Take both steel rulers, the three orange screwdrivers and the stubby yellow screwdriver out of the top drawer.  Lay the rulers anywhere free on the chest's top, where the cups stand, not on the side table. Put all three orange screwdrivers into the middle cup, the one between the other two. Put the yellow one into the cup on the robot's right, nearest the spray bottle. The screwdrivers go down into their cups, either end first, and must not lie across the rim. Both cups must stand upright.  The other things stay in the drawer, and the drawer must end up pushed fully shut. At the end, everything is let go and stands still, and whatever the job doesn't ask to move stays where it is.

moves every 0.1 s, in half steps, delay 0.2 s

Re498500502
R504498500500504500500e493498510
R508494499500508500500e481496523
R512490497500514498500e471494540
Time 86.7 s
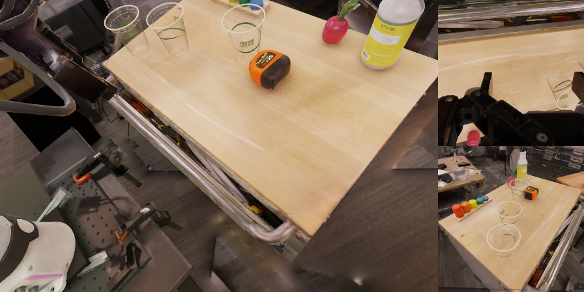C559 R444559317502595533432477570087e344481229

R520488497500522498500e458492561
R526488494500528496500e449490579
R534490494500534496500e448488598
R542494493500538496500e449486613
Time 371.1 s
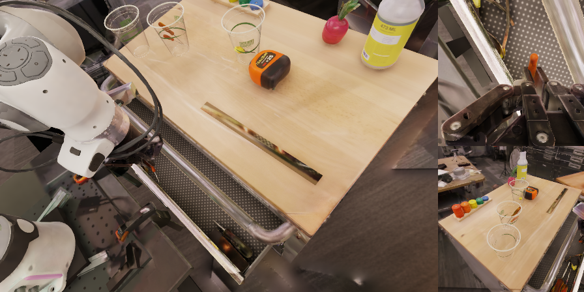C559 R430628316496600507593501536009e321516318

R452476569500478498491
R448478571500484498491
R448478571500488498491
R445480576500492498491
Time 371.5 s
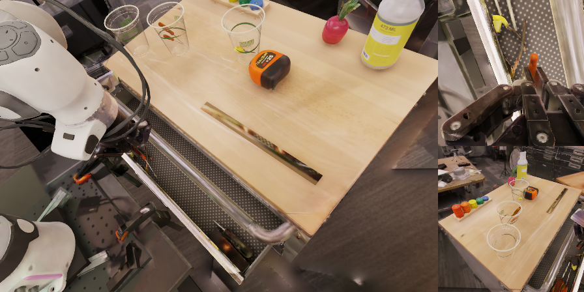C559 R423627323495600508589501546009e316515311

R445482580
R447484582
R447486586498502496491
R448488588498504496491
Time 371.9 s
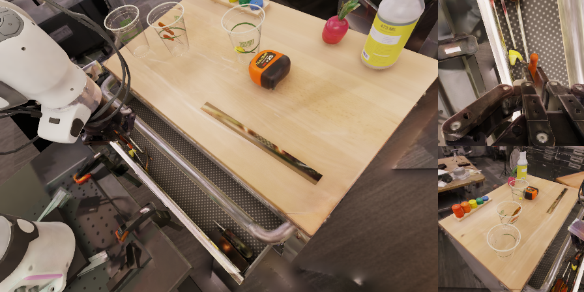C559 R413626332493599508586502551009e309515300

R451490585500504494491
R455494581500506494491
R463498573497508492491
R470500566497508492491
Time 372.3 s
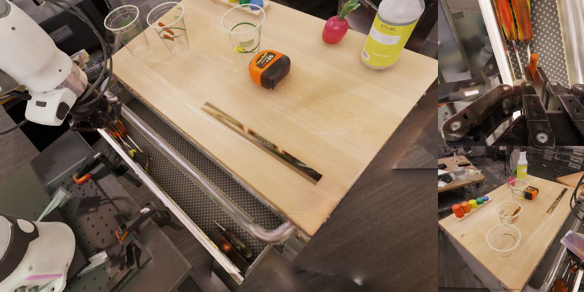C559 R403625341492599508587503550009e305515292

R480500559499508492491
R493496547499506492491
R500504536499520492491
R506510530500530494491
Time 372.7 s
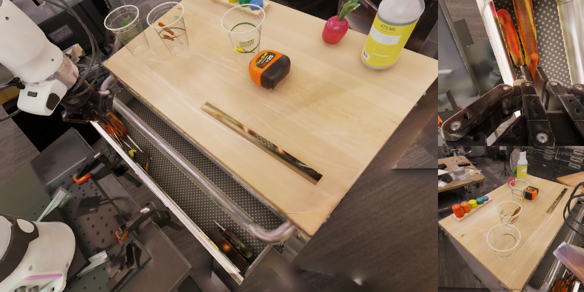C559 R396626348493599507589503546009e304515287

R508510528500530494491
R512510529502536494491
R518510529504542494491
R518506531504534494491
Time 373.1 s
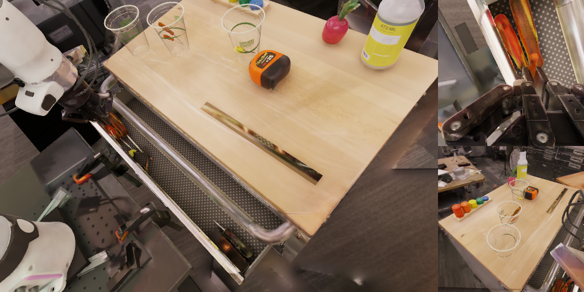C559 R395628348494600506593504535009e304516287

R520508529504536494491
R522510525504542496491
R518510523504536496491
R513508521502524498491
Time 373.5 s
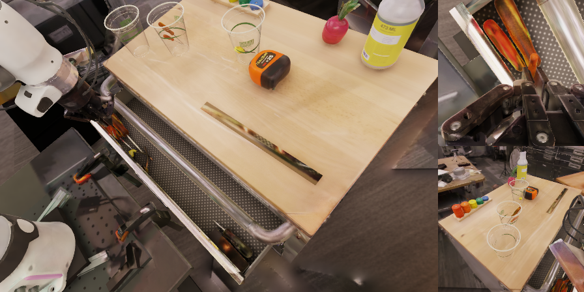C559 R396629348497600507598502518009e303516287

R509506521502514498491
R507506520502508500491
R507506520502506500491
R505506520
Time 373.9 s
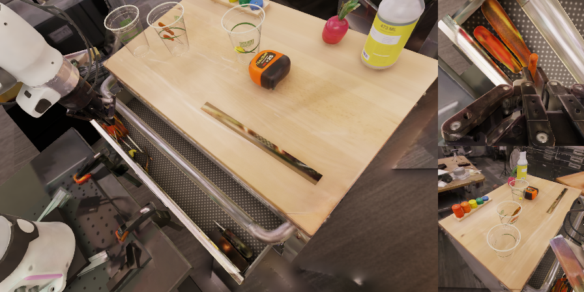C559 R397629349499600508600501508009e303517287

R505504520
R505502518
R507498516
R509496509
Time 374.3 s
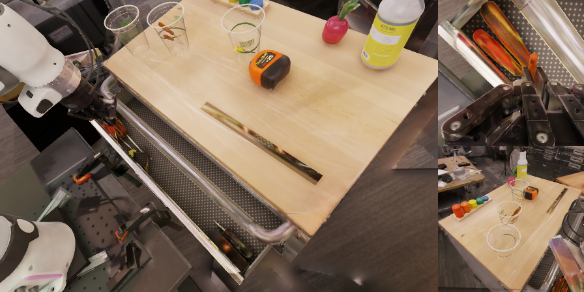C559 R397630349498600509600501505009e304517288

R508496505
R506496502
R504498500
hold
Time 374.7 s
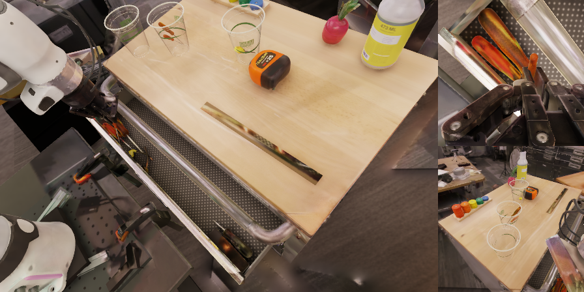C559 R398630351498600509600501505009e304517290

hold
hold
R496498498
hold
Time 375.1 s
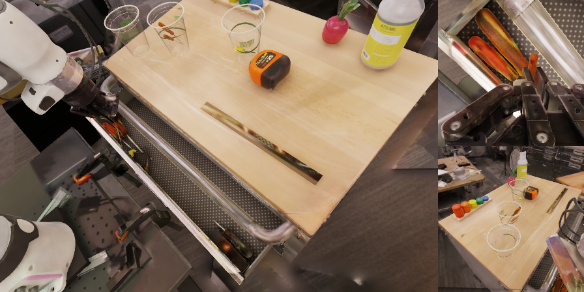C559 R399630351499600509600500505009e303518290

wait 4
R496500496
R493502492
R493502492
R495502492
R499502492
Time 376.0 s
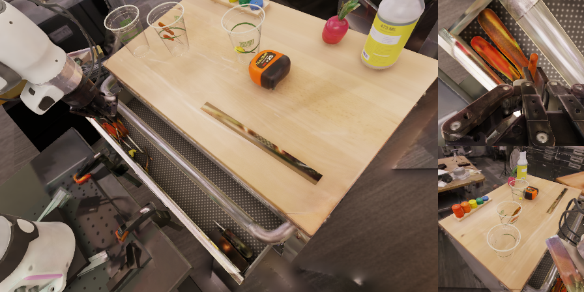C559 R398630351499600509600501506009e303519289

R501502492
R501502492
R501502492
R500502494
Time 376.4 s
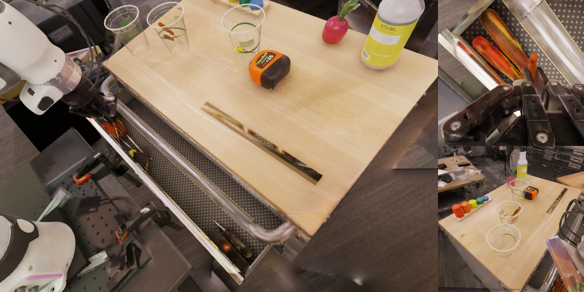C559 R398630351499600509600501506009e303519289

R498502496
hold
hold
hold
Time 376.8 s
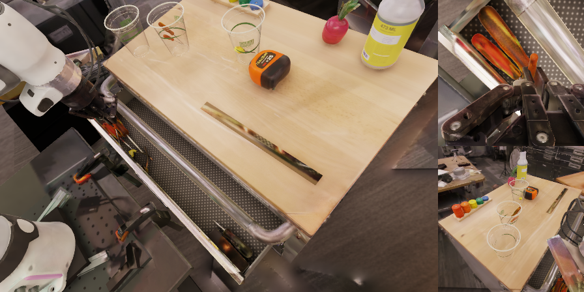C559 R398630350499600509600501505009e303519288

R498500498
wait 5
R498500500
R498500498
hold
hold
hold
hold
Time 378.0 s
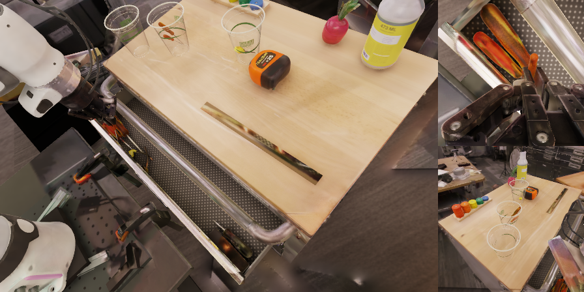C559 R397630350499600509600501506009e303519288

hold
R500500500
R498500498
hold
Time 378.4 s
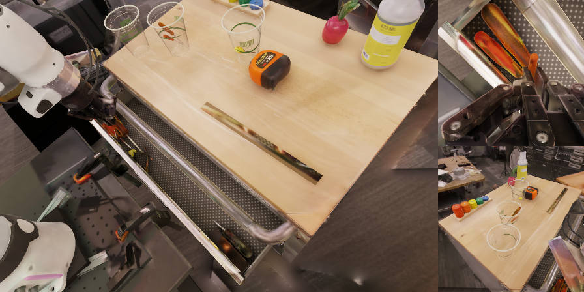C559 R397630350499600509600501506009e303518288

hold
hold
hold
hold
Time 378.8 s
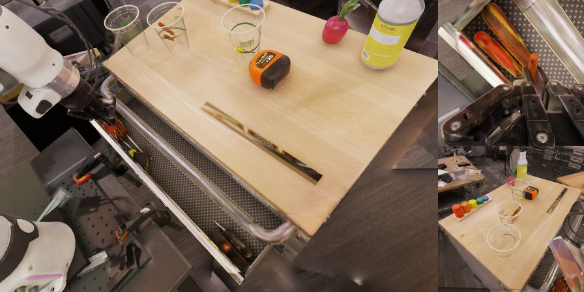C559 R397630350499600509600501506009e303518287

R502498504
R507496508
R509494511498496500491
R511490515498490500491
R507484518498474500491
R503478518498460500491
R499474518498450500491
R493474516496446500491
R489470511496442502491
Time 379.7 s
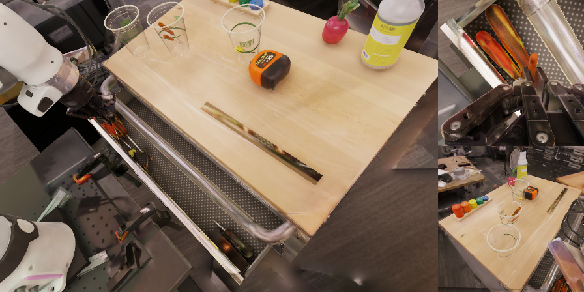C559 R397629351499599510599499517009e303517287

R486466507494442504491
R488442497496444504491
R491418487498446506491
R512412471496466504491
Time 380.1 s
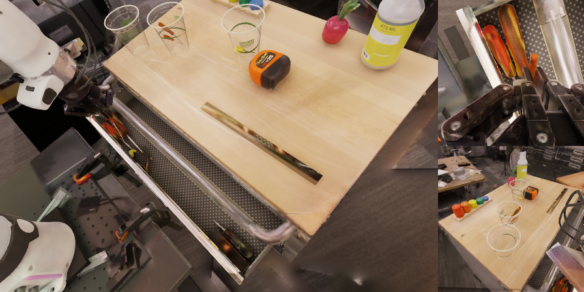C559 R397625352498600509590498543009e303516286

R533414452494484504491
R554434442490506503491
R566448440488520501491
R567460446486526499491
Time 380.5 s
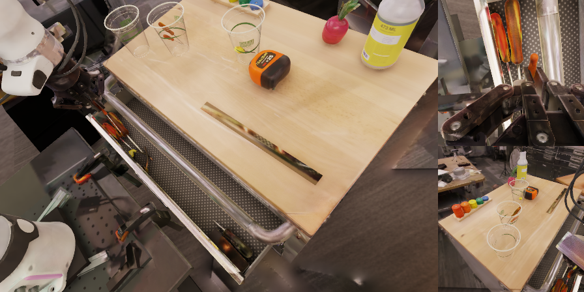C559 R400614350496600509583498556009e304513284

R573466447484532499491
R579468447482538497491
R577470451482536497491
R579476449480536497491
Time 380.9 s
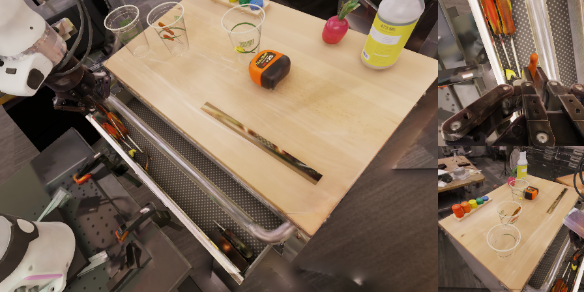C559 R409609342498600505589500546009e306511287

R581482449478536497491e524540597
R583484449478534497491e531542604
R587490446476534498491
R589494444474534498491
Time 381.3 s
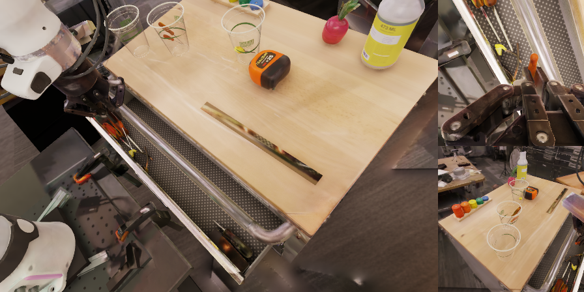C559 R420607334499600499595501531009e310511297

R585500444472534500491
R584500442472536500491
R584502442470536500491
R584500442472534502491
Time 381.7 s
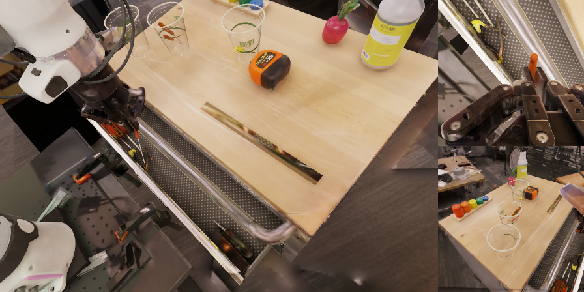C559 R431608326499600492599502516009e317513310

R584502440470534502491
R584502440470534502491
R580502443472534502491
R561498456476526502491
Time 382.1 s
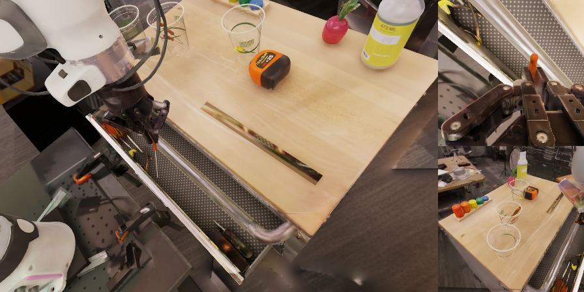C559 R443609318498599483600503500009e327514323

R552498461478524501491
R544496465478520501491
R540496467478518501491
R536496468480518503491
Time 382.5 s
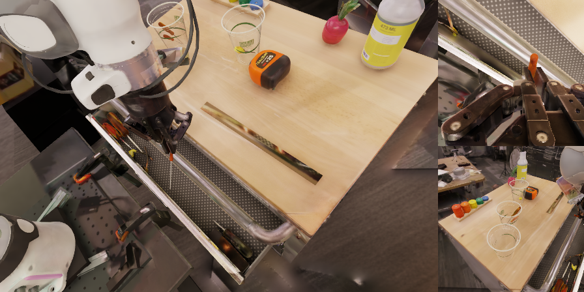C559 R453611311495597477599502487009e339516332

R532496470480516503491
R528494470482514503491e536550536
R524494472482512503491
R522494473482512503491
